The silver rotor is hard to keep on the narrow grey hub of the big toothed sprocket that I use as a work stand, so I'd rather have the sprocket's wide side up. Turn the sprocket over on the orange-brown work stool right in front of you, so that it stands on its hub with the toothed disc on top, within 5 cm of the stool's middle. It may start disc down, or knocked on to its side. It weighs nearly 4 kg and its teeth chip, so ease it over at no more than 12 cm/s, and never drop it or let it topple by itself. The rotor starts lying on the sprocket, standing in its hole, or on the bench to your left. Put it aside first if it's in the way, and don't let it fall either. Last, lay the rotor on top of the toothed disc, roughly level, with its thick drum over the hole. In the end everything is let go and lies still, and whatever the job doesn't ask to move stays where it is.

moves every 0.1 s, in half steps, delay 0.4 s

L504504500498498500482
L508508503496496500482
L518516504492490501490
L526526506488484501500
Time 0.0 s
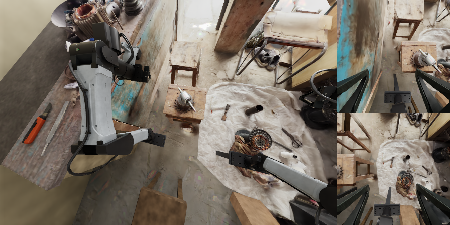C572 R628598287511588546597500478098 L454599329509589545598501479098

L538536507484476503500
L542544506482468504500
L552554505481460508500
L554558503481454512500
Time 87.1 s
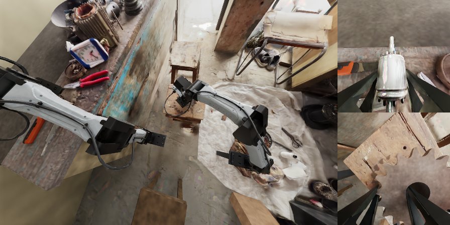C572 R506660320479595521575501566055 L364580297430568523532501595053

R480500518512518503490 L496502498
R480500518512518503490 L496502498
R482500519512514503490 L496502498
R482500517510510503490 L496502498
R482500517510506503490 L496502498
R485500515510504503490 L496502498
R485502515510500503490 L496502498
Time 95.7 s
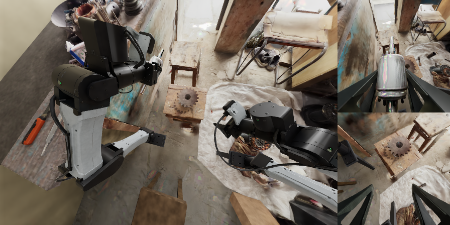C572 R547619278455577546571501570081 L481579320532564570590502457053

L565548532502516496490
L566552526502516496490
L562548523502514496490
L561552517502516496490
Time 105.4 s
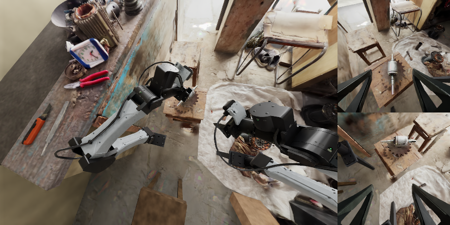C572 R547619278455576546571500570081 L510610317553564556572501430085

L496506498
hold
L502494502
L502494502
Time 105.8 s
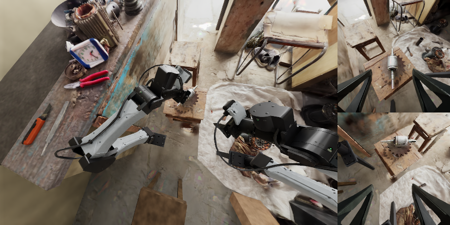C572 R547619278455576546571500570081 L508613316550568553572501430085

L502494502
L502494502
L502494502
L502494502
L502494502
L502494502
L502494502
L500496500
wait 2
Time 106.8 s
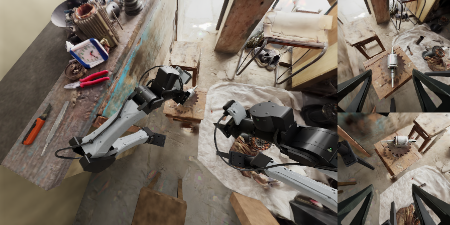C572 R547619278455576546571500570081 L507614315550569552572502430085

hold
hold
hold
hold
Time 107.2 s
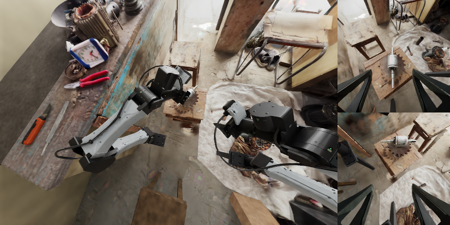C572 R547619278455576546571500570081 L508614315550569553572502430085

hold
hold
hold
hold
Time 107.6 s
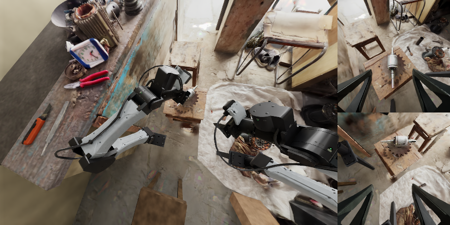C572 R547619278455576546571500570081 L508614315550568553572502430085

done
